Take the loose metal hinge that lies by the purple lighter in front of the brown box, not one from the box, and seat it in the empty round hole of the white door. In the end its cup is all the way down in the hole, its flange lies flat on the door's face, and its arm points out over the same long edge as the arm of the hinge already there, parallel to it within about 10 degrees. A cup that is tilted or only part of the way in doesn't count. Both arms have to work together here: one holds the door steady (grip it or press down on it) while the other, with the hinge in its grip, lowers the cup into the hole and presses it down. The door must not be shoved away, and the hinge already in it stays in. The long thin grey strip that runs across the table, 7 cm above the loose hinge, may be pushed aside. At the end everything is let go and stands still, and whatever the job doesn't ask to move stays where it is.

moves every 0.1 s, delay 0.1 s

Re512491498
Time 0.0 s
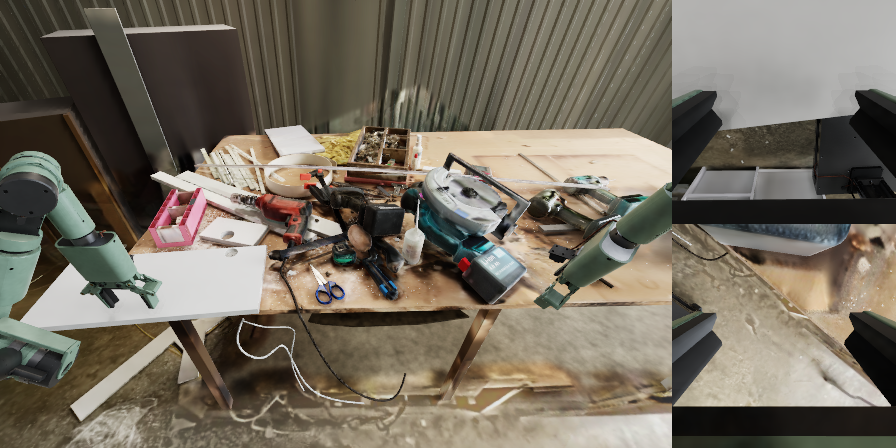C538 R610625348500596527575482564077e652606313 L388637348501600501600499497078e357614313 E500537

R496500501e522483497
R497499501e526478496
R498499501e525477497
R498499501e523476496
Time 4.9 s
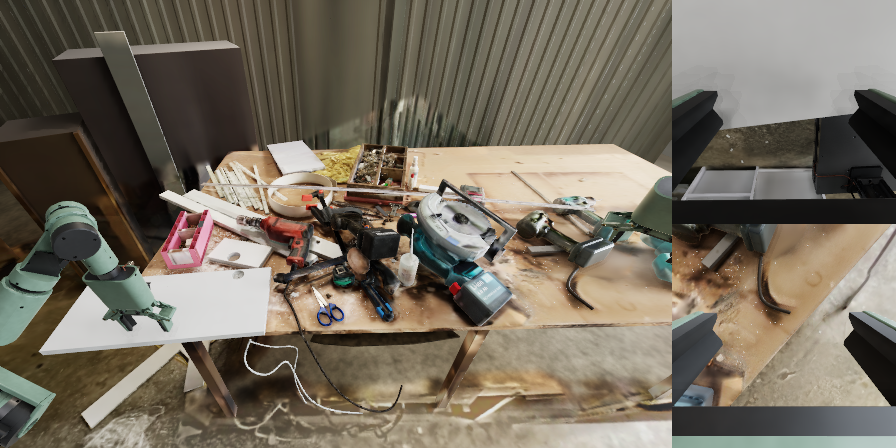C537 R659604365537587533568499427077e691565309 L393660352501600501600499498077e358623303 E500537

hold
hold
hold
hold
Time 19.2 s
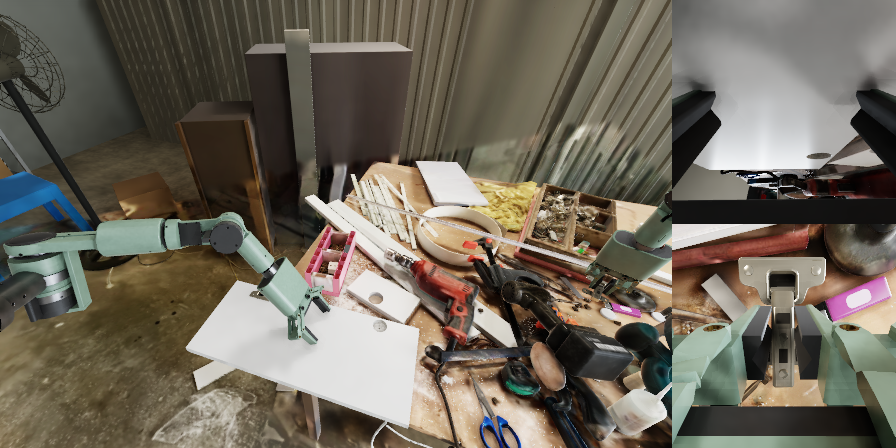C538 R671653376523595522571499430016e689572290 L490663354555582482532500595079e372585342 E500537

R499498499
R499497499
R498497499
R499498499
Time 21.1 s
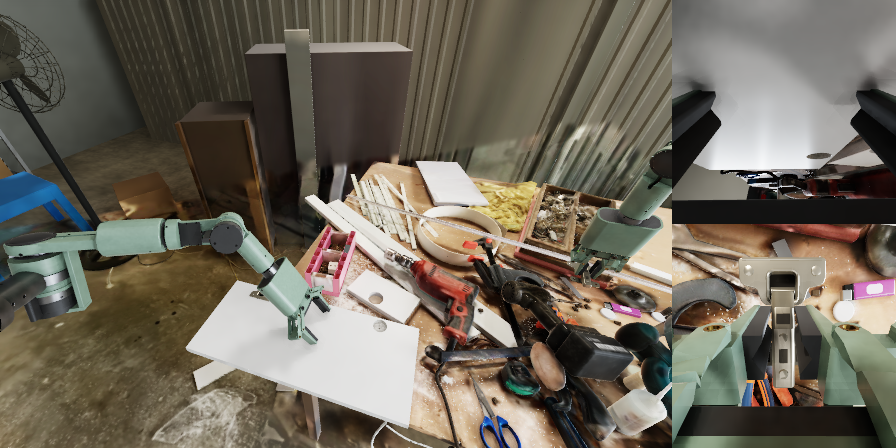C538 R651635375519597517589490456016e681576303 L490663354555582482532500595079e372585342 E500537

R461453489493476498490e471503536
R465454486493477498490e470501535
R471457485494479498490e471498531
R477462484495481498490e475497526
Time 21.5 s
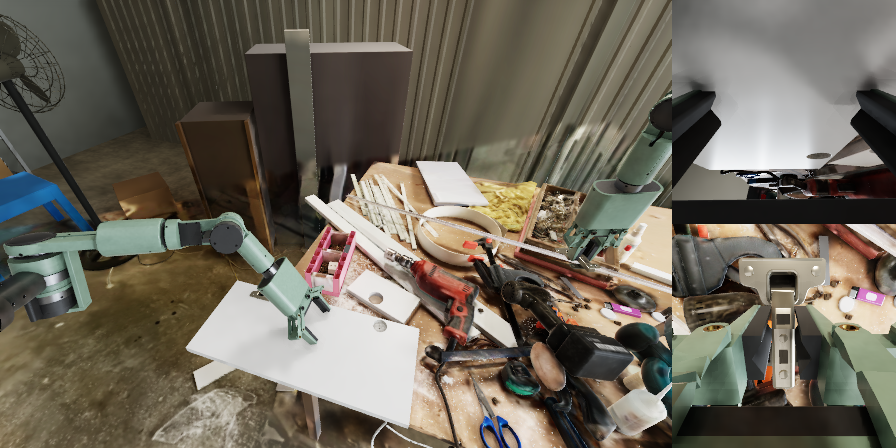C538 R636616370516598512598485490016e670577318 L490663354555582482532500595079e372585342 E500537

R483469485496484499490e478496521
R489477488497488499490e483497515
R494487493498493499490e490498509
R497495498e496499504
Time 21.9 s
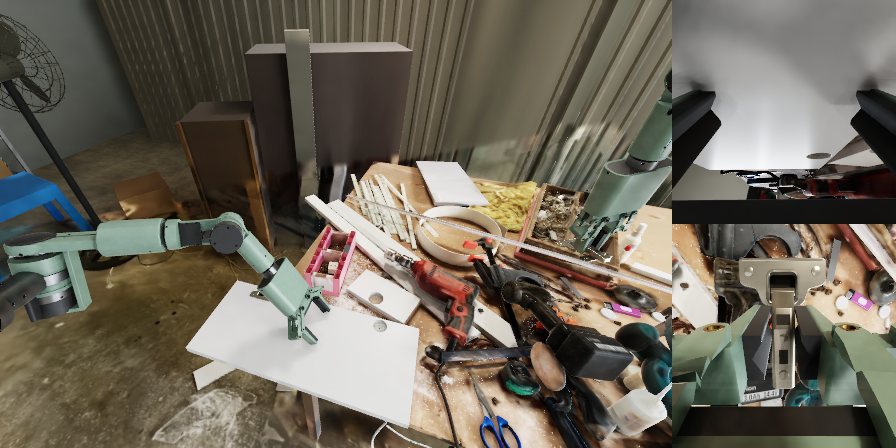C538 R630605364516598510598483512016e662576326 L490663354555582482532500595079e372585342 E500537

hold
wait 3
Re500500500
R498500501500498500490e499501501
R495502502499495500490e497502502
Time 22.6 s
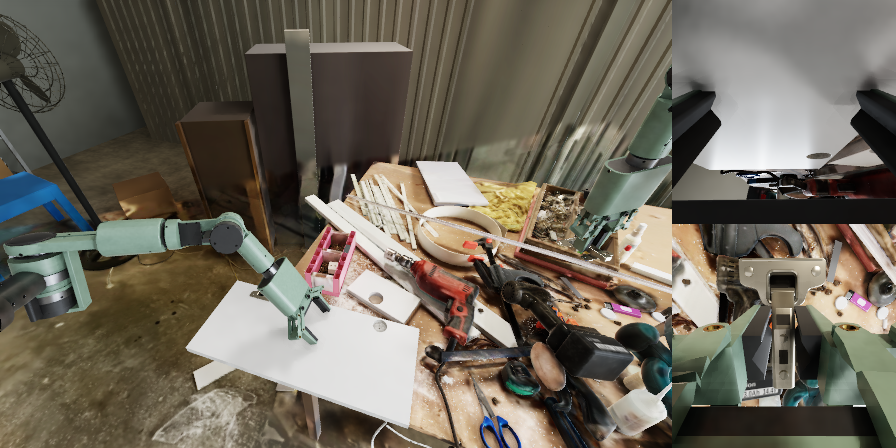C538 R629604364516598510597483514016e660576327 L490663354555582482532500595079e372585342 E500537

R492503503499493501490e494504503
R490504504498491501490e492505504
R488506505498489500490e490505505
R485507506498488500490e488507506
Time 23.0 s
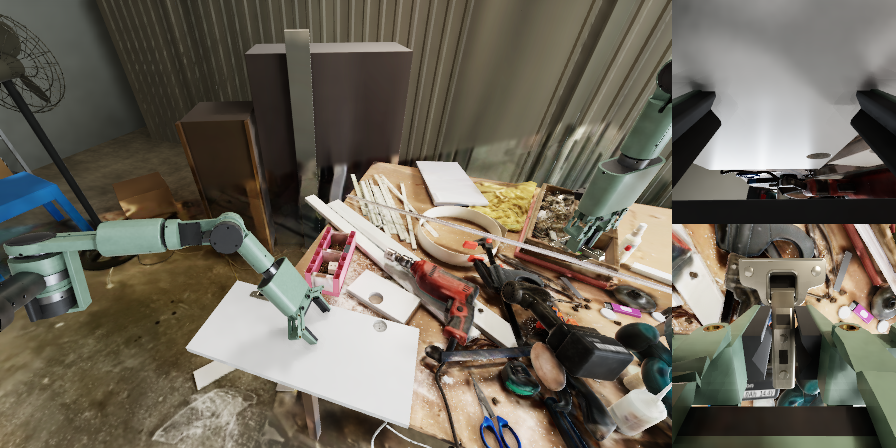C538 R626606365514599510595484526016e658577328 L490663354555582482532500595079e372585342 E500537

R483508506497486501490e486508507
R481509506497484501490e485509507
R479509506497482501490e484509507
R477510506497481501490e482510507
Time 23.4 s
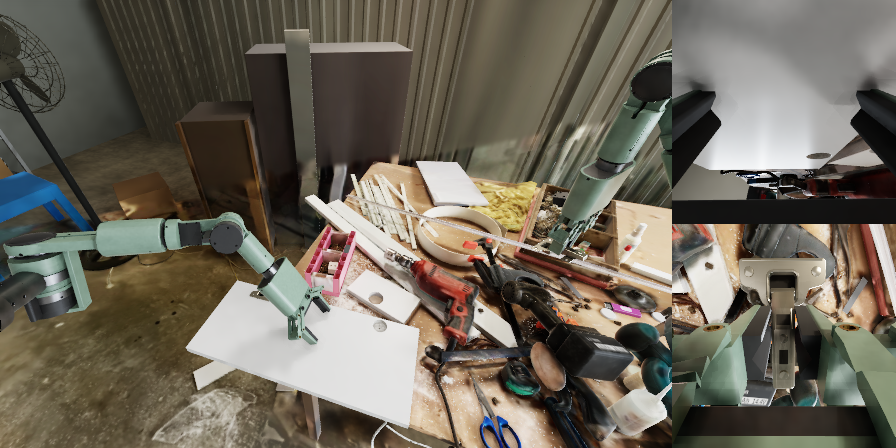C538 R619609368511599509586486548016e652581331 L490663354555582482532500595079e372585342 E500537

R475512506497480501490e480511507
R473513506496479501490e478512507
R472513505496478501490e477512507
R471513504497477502490e477513506
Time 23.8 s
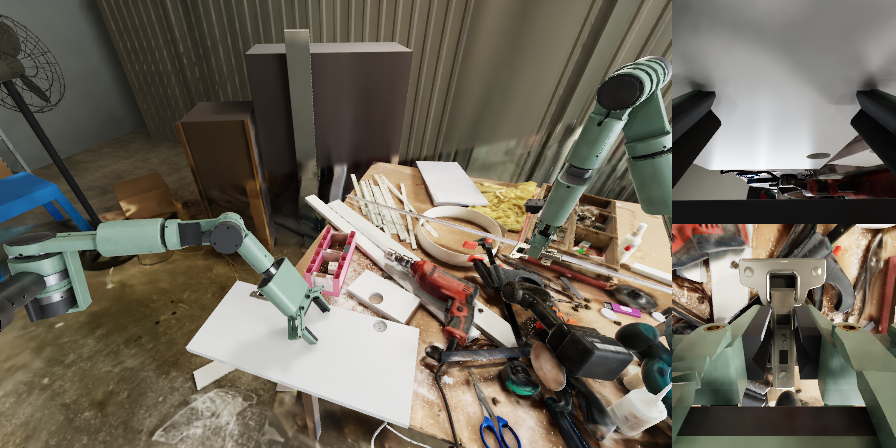C538 R608614371508600506567490573016e644586334 L490663354555582482532500595079e372585342 E500537

R470514503497476502490e476514505
R470515502496476502490e474514505
R469516501496475502490e473514504
R468516500496475502490e473514503
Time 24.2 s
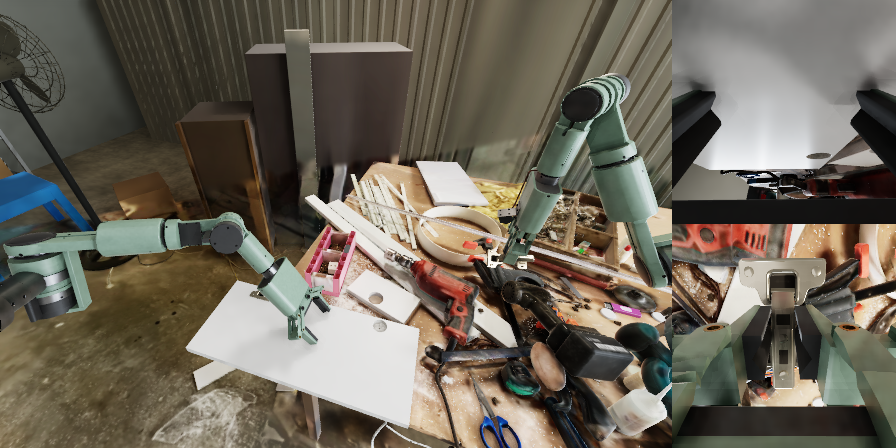C538 R596620372503600503536496593015e633591336 L490663354555582482532500595079e372585342 E500537

R467515499497475502490e473513502
R467515498497475503490e473514501
R467516496497475503490e473514499
R467516495497475503490e472513498
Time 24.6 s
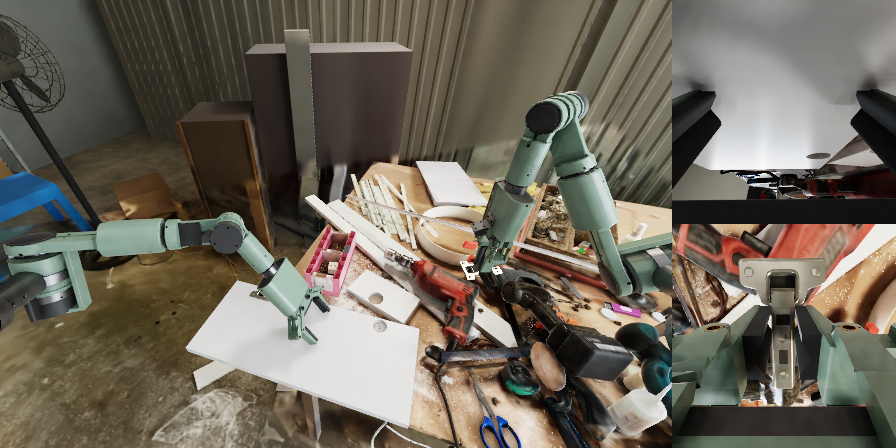C538 R582627371499600498498501600015e622597337 L490663354555582482532500595079e372585342 E500537

R468516493497474503490e472513498
R469515492497475503490e473512497
R469515492497476503490e473511496
R469514491497477504490e474511495
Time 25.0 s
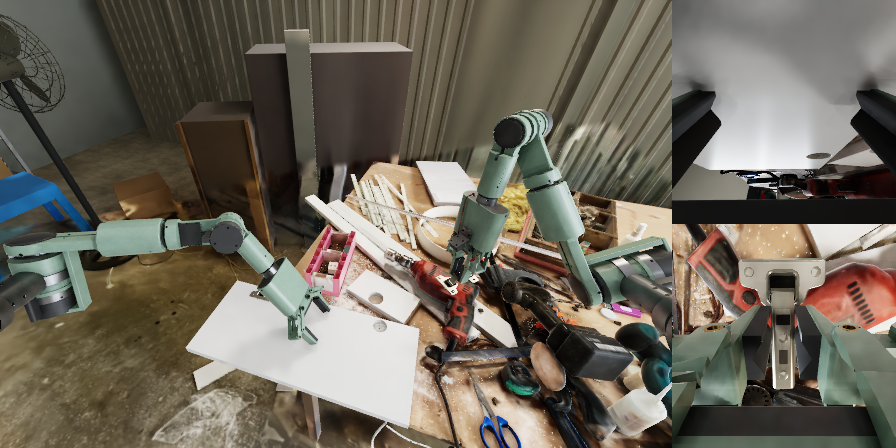C538 R569634369496600493460505591015e611603336 L490663354555582482532500595079e372585342 E500537

R471513490497478504490e475510494
R473513490498479504490e477510494
R473512490498479504490e478509494
R475511489498480503490e478508494
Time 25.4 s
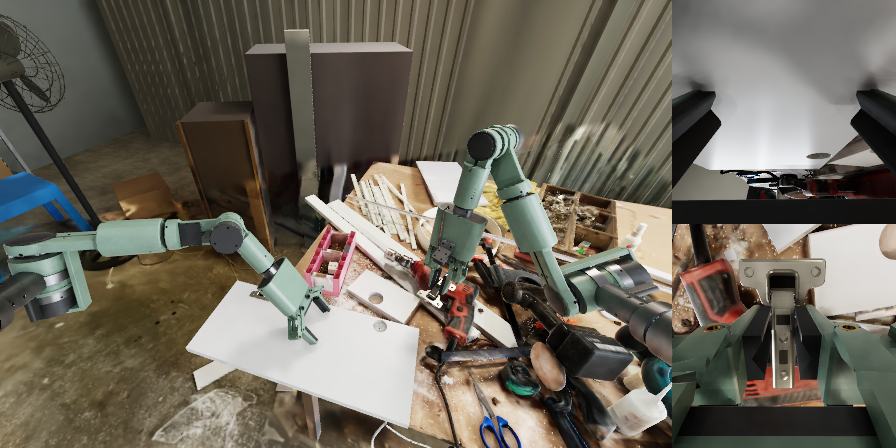C538 R558639365494599488431505572015e601607334 L490663354555582482532500595079e372585342 E500537

R477510489498482503490e480507493
R479509490498484504490e482507493
R481508490498485504490e484506493
R483508490499487503490e486505494
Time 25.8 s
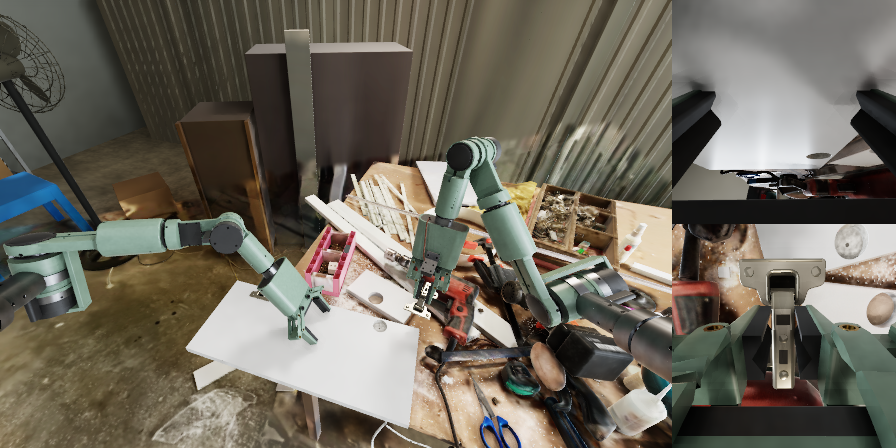C538 R548643361492598483414502551015e593610331 L490663354555582482532500595079e372585342 E500537

R485507492499489502490e488504495
R488505493499490502490e489503496
R491503494499492502490e491502496
R493503496499495501490e494502497
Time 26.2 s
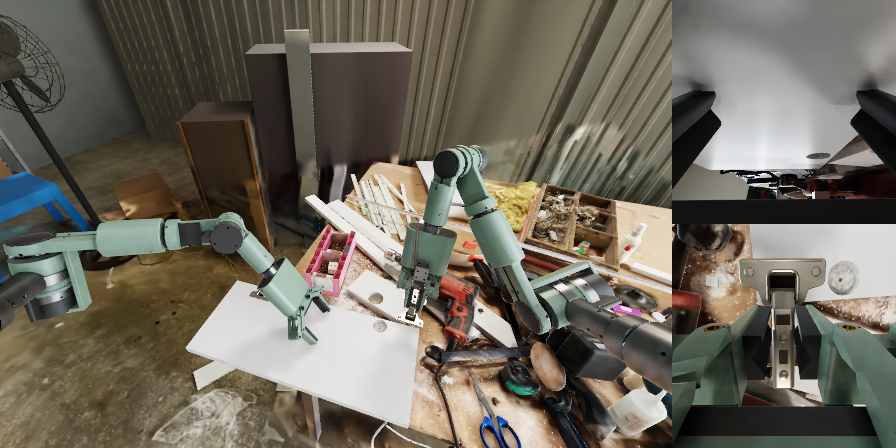C538 R543646358492598480407500536015e588612329 L490663354555582482532500595079e372585342 E500537

R496502498e497501498
R498500499e499500499
hold
hold
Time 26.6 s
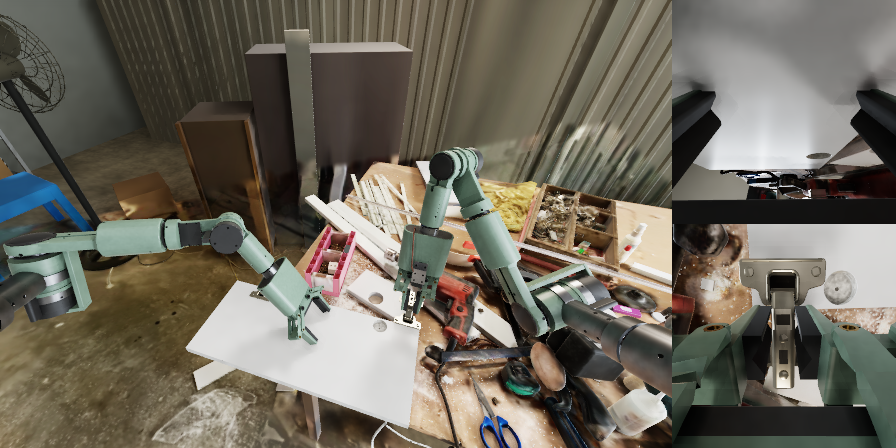C538 R541647357492598479406499533015e586612329 L490663354555582482532500595079e372585342 E500537

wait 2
R495501501
R490503502
R489504503500499500490
R489504503
R493502502
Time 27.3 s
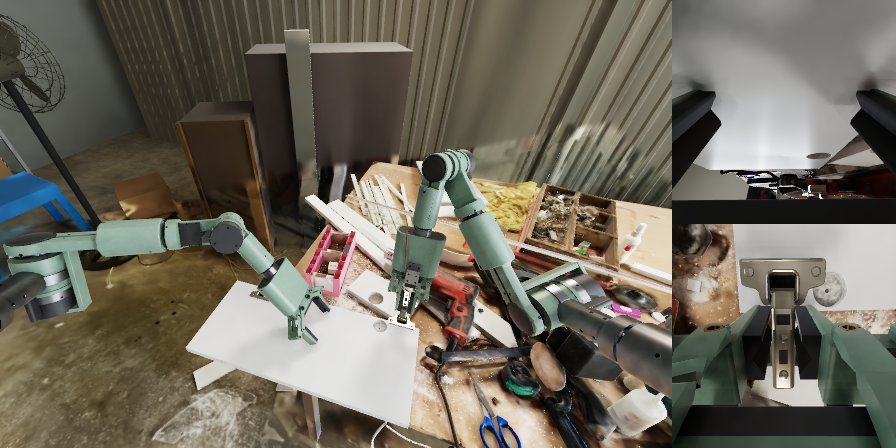C538 R538648358492597479406499533015e584612329 L490663354555582482532500595079e372585342 E500537

R494501501
R492502502
R493502502
R494502501500499500490
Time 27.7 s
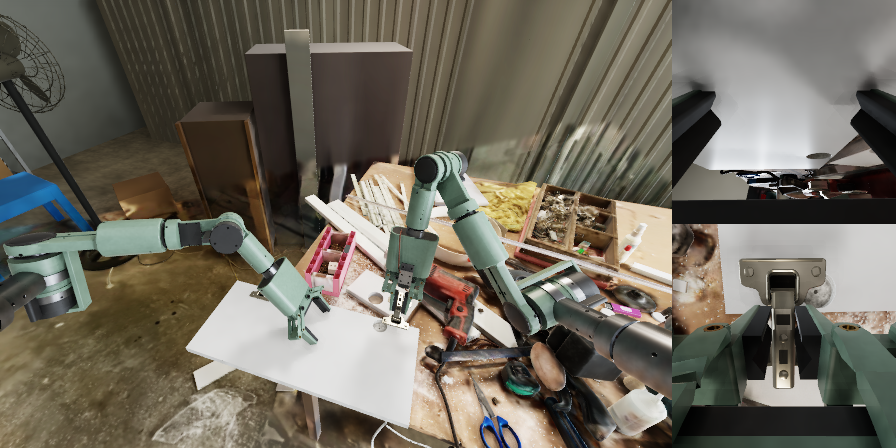C538 R535649358492597479406499533015e582611329 L490663354555582482532500595079e372585342 E500537

R493502501
R493502502
R495501502
R496501501
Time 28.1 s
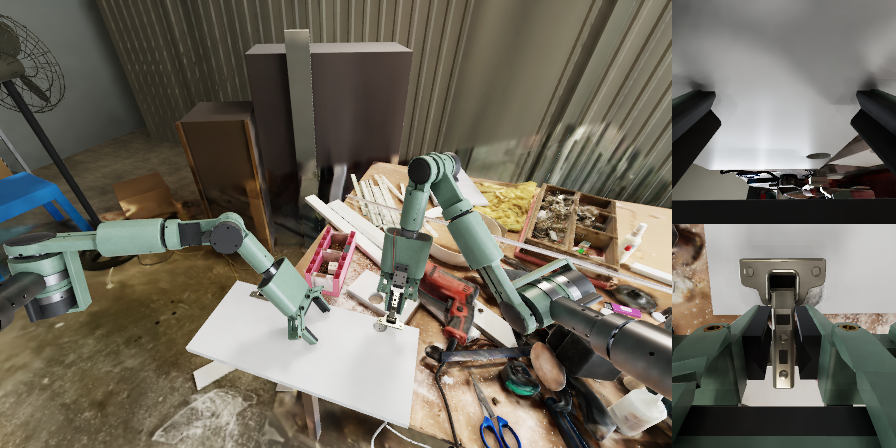C538 R532650359492597479405499532015e581610329 L490663354555582482532500595079e372585342 E500537

R496502501
R496502501
R497502501
R497502501
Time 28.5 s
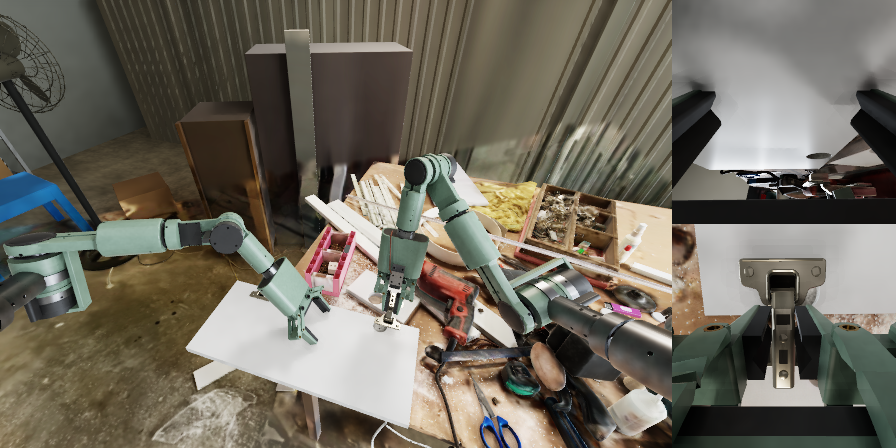C538 R531651359492597479405499532015e580610329 L490663354555582482532500595079e372585342 E500537

R498501501
R498501500
R498501500e494501497
R499501501e494501497
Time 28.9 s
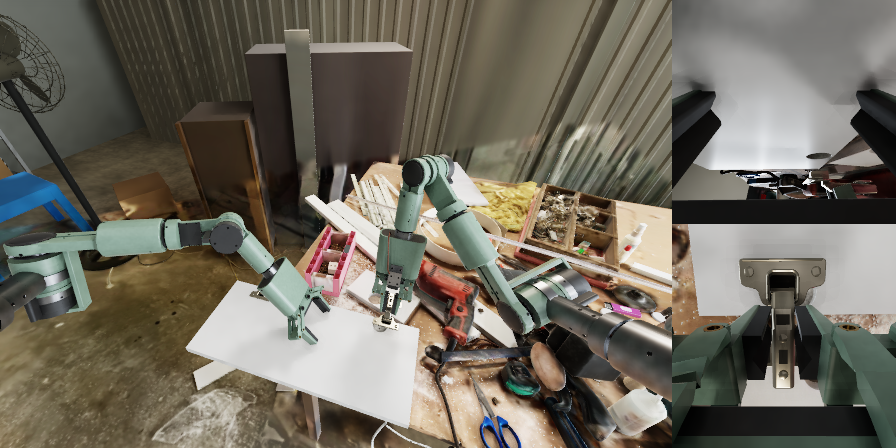C538 R530652360492598479405499532015e579610329 L490663354555582482532500595079e372585342 E500537

R498502500
R499502500
R499501500
R499501501
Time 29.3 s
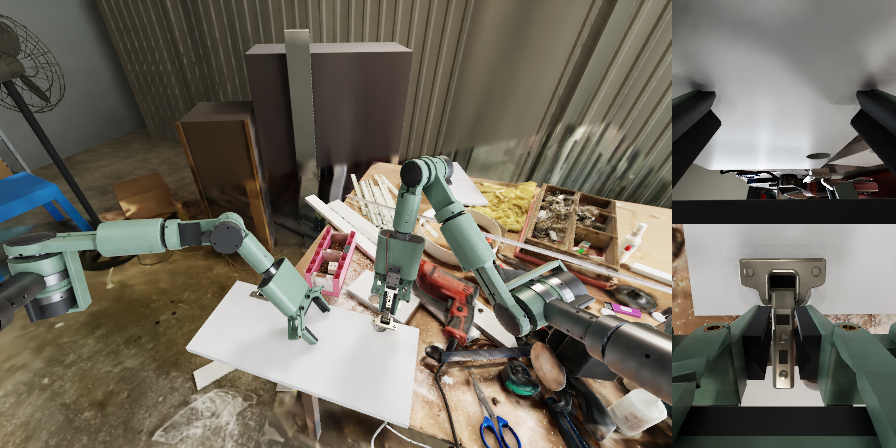C538 R529652360492598479405499532015e577610328 L490663354555582482532500595079e372585342 E500537

R498502501
R498502500
R499501500
R499501501
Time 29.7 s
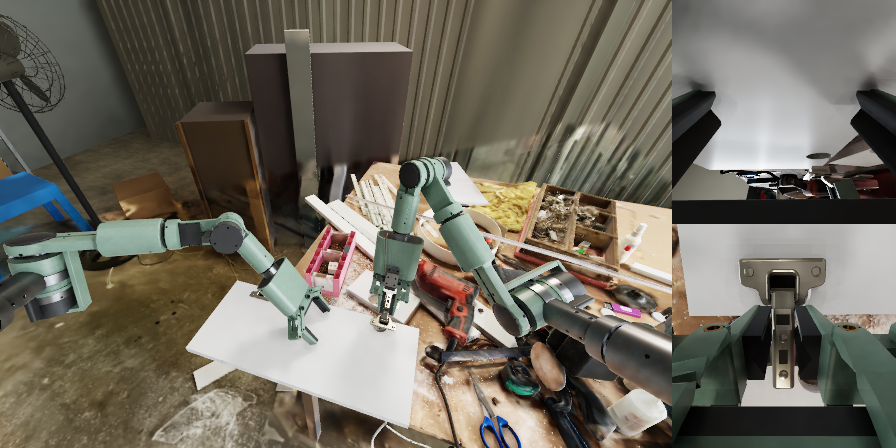C538 R528653360492598479405499532015e577610328 L490663354555582482532500595079e372585342 E500537

R499501501
hold
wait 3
R499502500
R499503501501499499490
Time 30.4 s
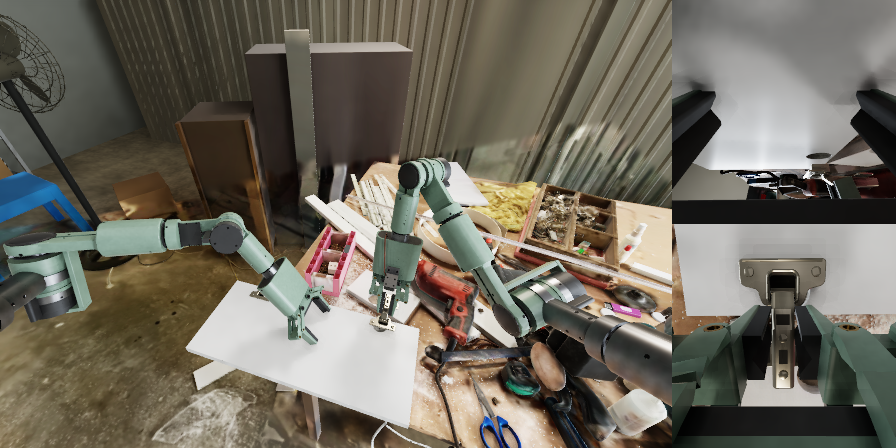C538 R528654360492598479405499532015e577611328 L490663354555582482532500595079e372585342 E500537

R499503501
R499503501
R499502501
R499502500
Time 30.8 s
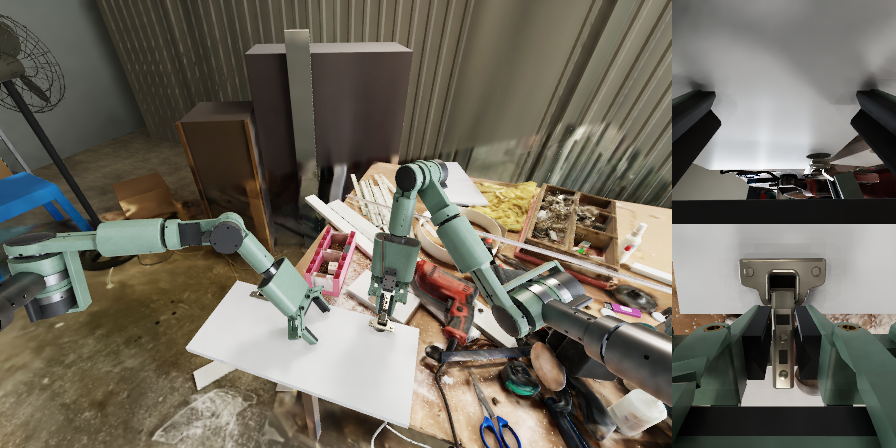C538 R528655361493598480405500531015e577611327 L490663354555582482532500595079e372585342 E500537

R499502500
R498501500
R498502500
R499502501
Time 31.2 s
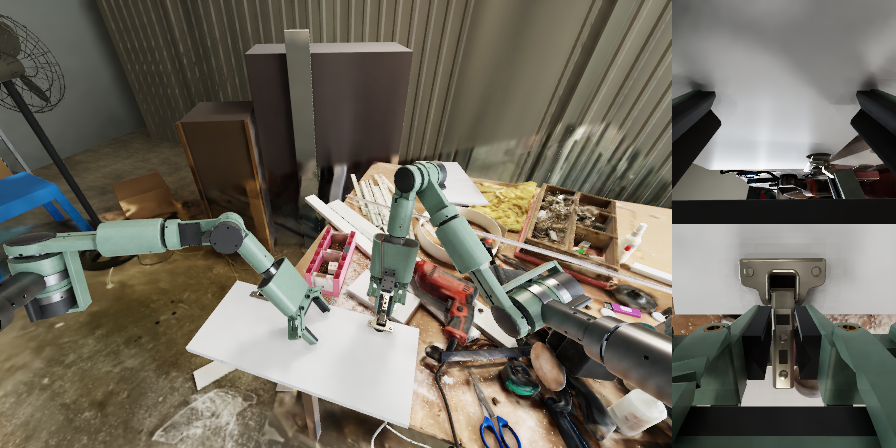C538 R527656361493598480405500531015e576611327 L490663354555582482532500595079e372585342 E500537

R499501501e494500497
R499501500e493500497
R498502500
hold
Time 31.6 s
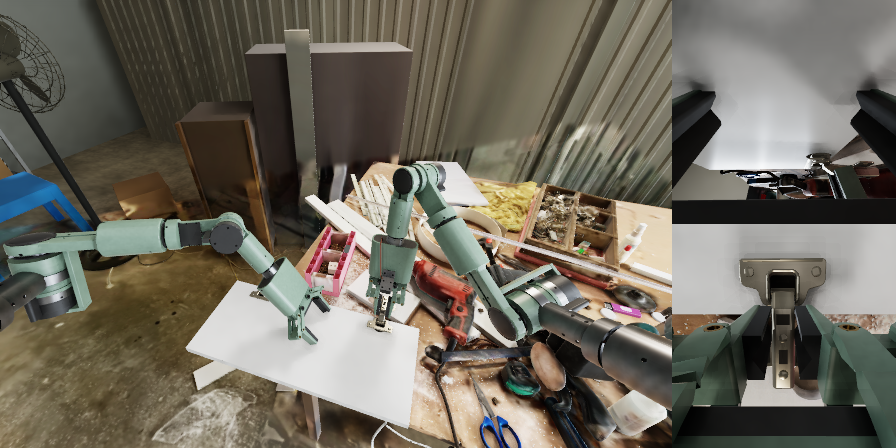C538 R527657361493598480405500531015e575611326 L490663354555582482532500595079e372585342 E500537

R499501500
R499501500
R499501500
hold
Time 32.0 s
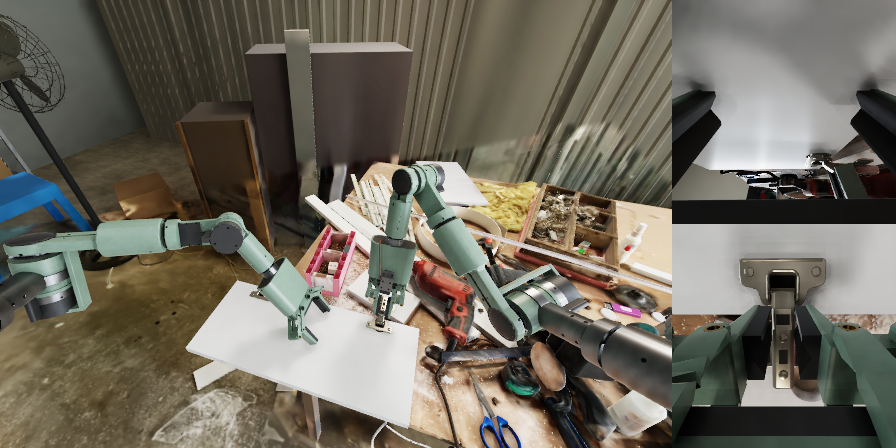C538 R526657361494598480405500531015e575611326 L490663354555582482532500595079e372585342 E500537

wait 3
R499501500
R500502500
R500502500
R500502500
R500502500
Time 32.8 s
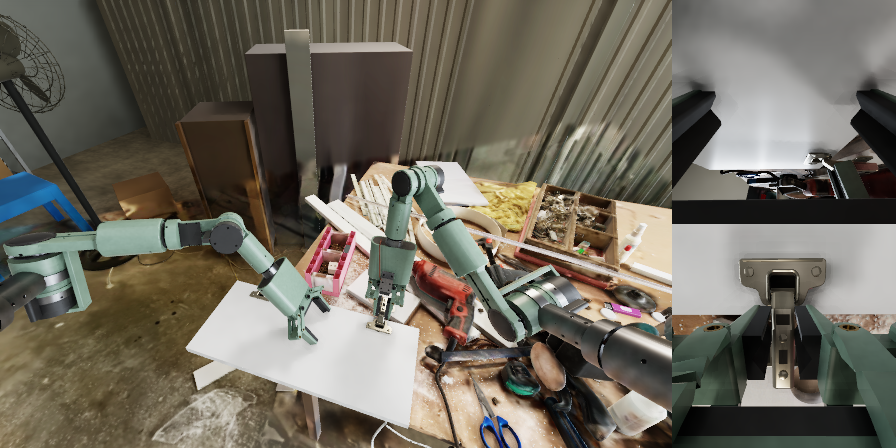C538 R526658361494598480405500531015e575612326 L490663354555582482532500595079e372585342 E500537

R500502500
hold
R500502500
R500502500
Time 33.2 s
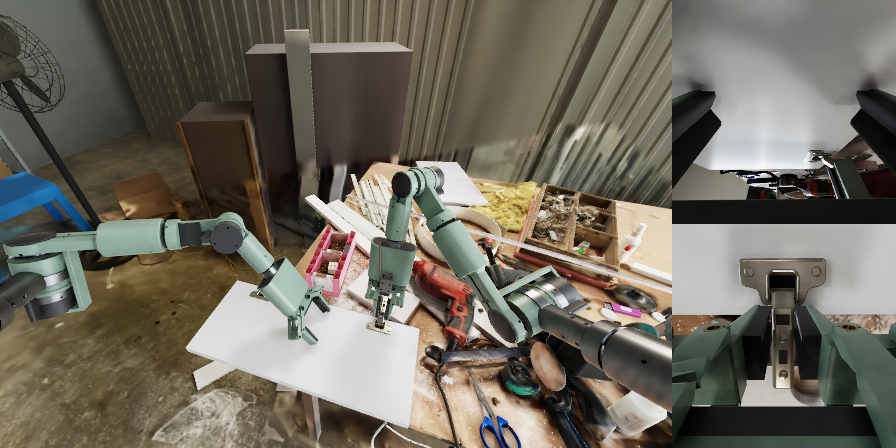C538 R526659361494598480405500531015e575612326 L490663354555582482532500595079e372585342 E500537

R500502500
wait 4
R500500500500500499519
R500501500500500499519
R499501500500500500518
R500500500500500500506
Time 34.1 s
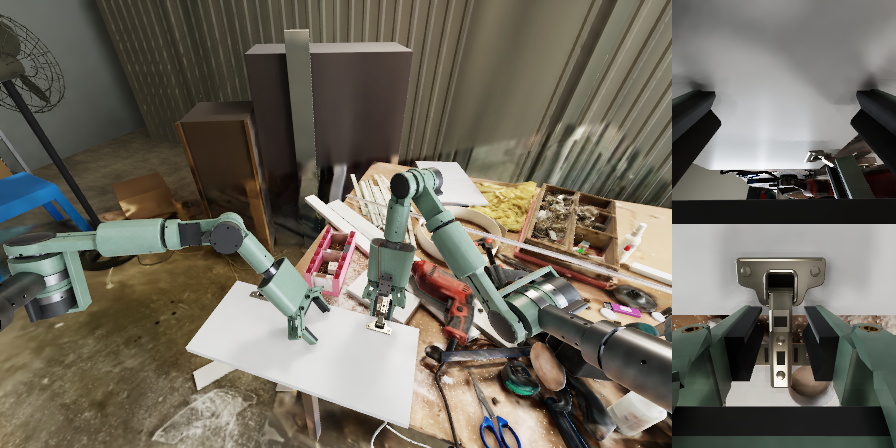C538 R526660361494598480405500531031e574612326 L490663354555582482532500595079e372585342 E500537

hold
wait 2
R500494501 L500495500
R501488502 L500489500
R501485503 L499488500
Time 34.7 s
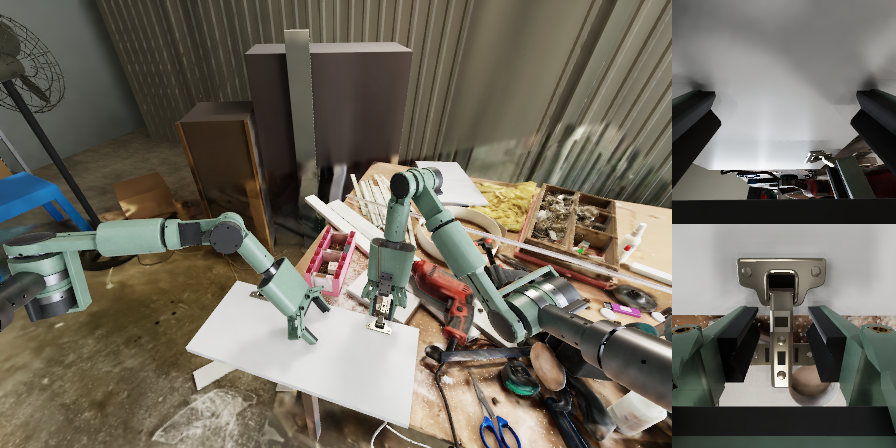C538 R526659361494598480405501531033e574611326 L490663354554582482532500595079e372584342 E500537

R501485503 L500487501
R501486503 L500487500
R501486503 L500487500
R501485503 L500487500
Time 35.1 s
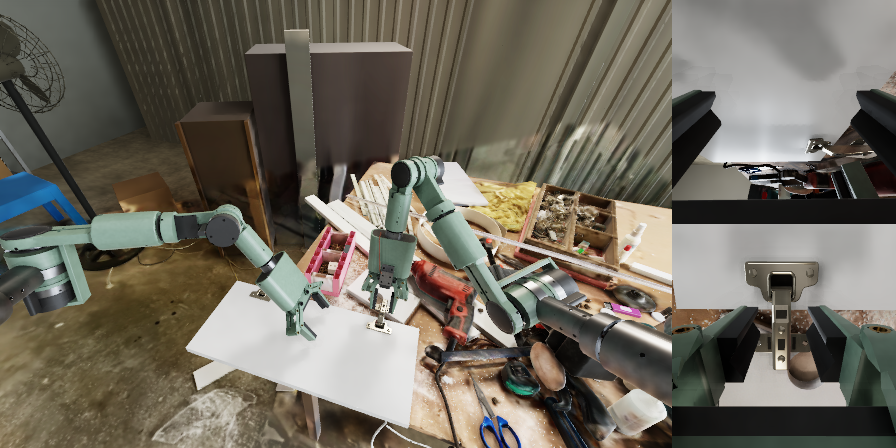C538 R526653362494598480405501530033e574608328 L490658354554582482532500595079e372582343 E500537

R500488503 L500489501
R500494502 L500494500
hold
hold
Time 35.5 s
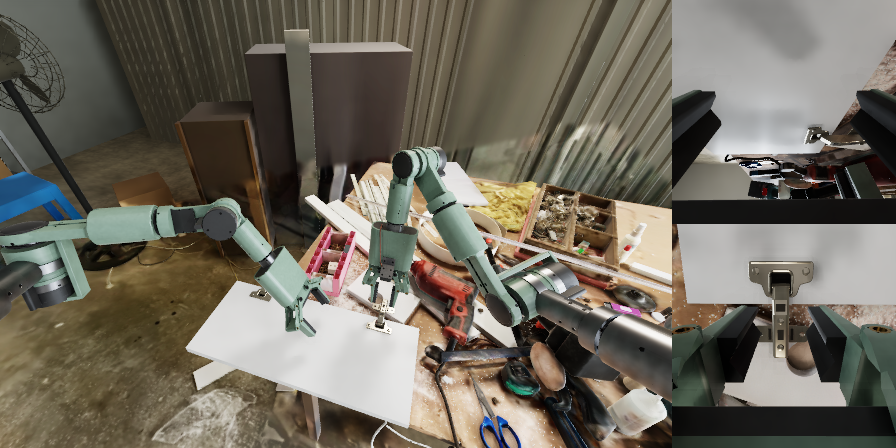C538 R526649363494598480405500530033e573606330 L490655354554582482532500595079e372580343 E500537

hold
hold
hold
hold
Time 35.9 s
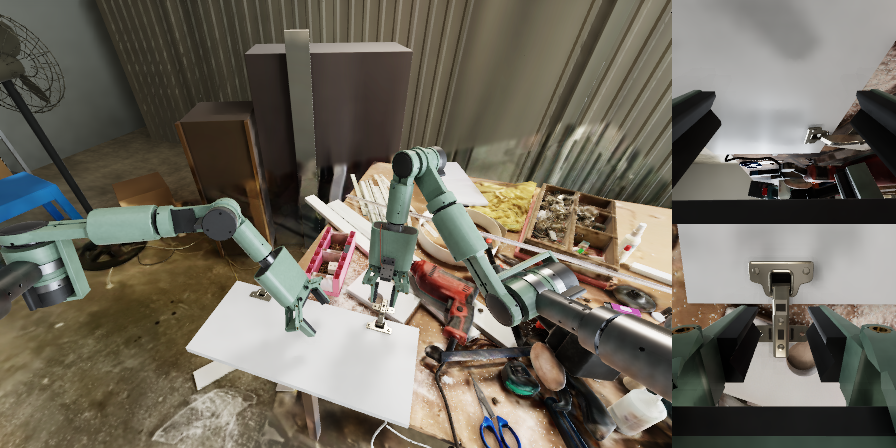C538 R526649363494598480405500530033e573606330 L490655354554582482533500595079e372580343 E500537

hold
hold
hold
hold
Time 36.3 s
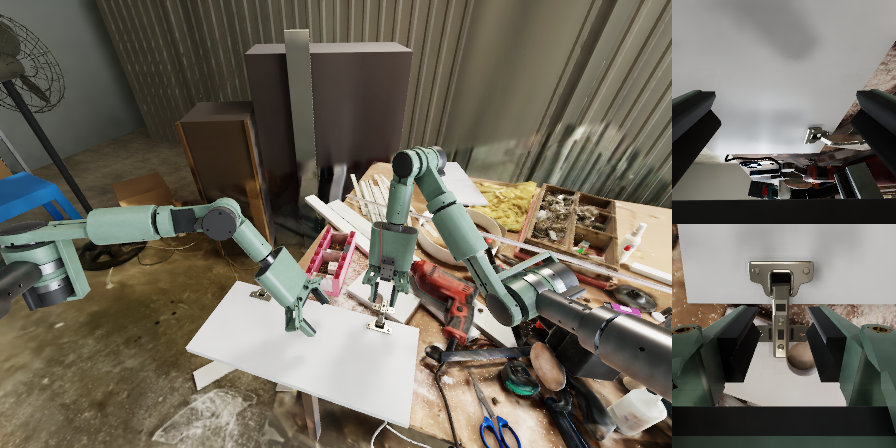C538 R526649363494598480405500531033e573606330 L490655354554582482533500595079e372580343 E500537

hold
hold
hold
hold
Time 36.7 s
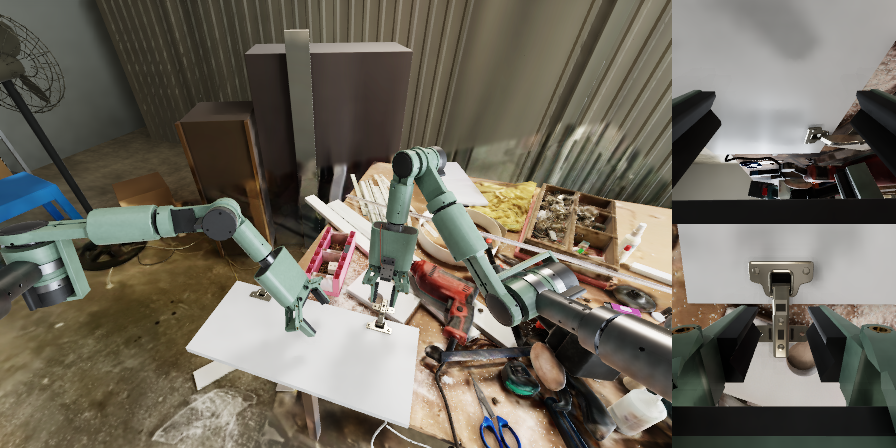C538 R526649363494598480405500531033e573606330 L490655354554582482533500595079e371580343 E500537

done
